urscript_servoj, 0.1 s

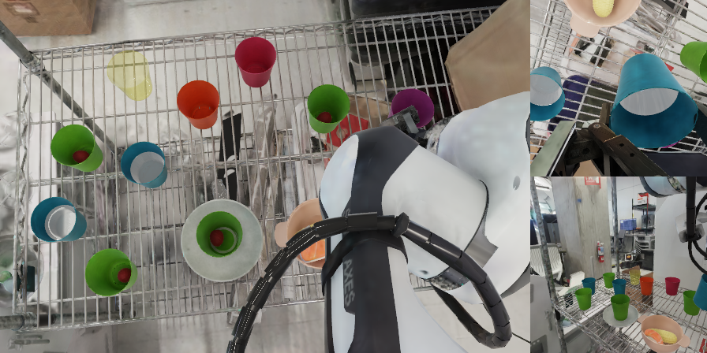R joints -5 37 -16 -95 24 142 32, 704 -215 199, 23 4 -97, 89 40 22, 75. Camera 531 -2 855, 25 -2 -97, -8 -100 0
servoj([-0.0806, 0.6516, -0.2741, -1.6643, 0.4267, 2.4727, 0.5534])
rq_move(39)

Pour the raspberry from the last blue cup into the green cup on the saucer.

servoj([-0.1325, 0.7574, -0.2838, -1.5154, 0.3636, 2.4227, 0.4431])
rq_move(156)
